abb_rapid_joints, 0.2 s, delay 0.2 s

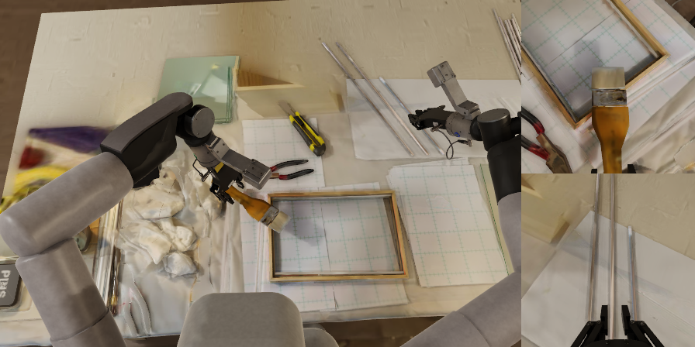R joints 105 62 -117 -59 76 31 36, 618 -432 76, 62 29 -73, 43 -90 1, 16. L joints -124 18 135 -78 -59 -6 -70, 429 40 82, -17 -26 -95, -79 61 -3, 38. Camera 8 -13 1038, 44 -1 -90, -5 -100 -1
T_ROB_R: MoveAbsJ [104.8,62.3,-116.6,-58.9,76.4,30.7,36.3], vmax, fine, tool0;
T_ROB_R: g_MoveTo 15.7;
T_ROB_L: MoveAbsJ [-124.5,17.8,135.1,-78.4,-59.3,-5.6,-70.0], vmax, fine, tool0;
T_ROB_L: g_MoveTo 38.0;

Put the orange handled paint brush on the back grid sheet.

T_ROB_L: MoveAbsJ [-121.0,18.2,131.7,-73.7,-62.1,10.1,-67.2], vmax, fine, tool0;
T_ROB_L: g_MoveTo 0.0;
